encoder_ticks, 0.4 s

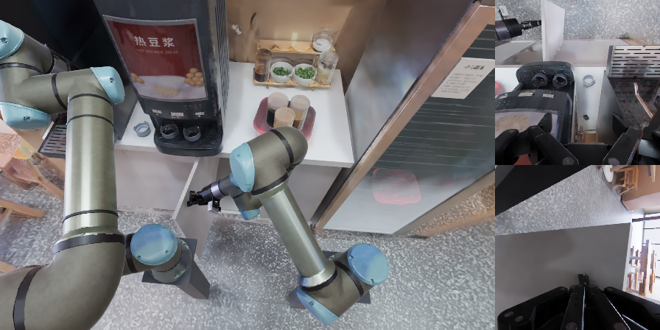R joints 129 -31 114 -203 -49 42, 272 310 670, -12 76 -64, -10 63 77, 0. L joints 108 -114 107 -110 -101 18, 375 520 1209, 48 -3 -88, 3 100 -2, 88. Camera -191 33 1799, 52 3 -85, 8 -100 2
3512,1694,3346,-267,1493,2527,0,3282,752,3265,793,901,2254,88

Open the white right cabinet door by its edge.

3481,1681,3384,-274,1503,2501,0,3282,752,3265,793,901,2254,88
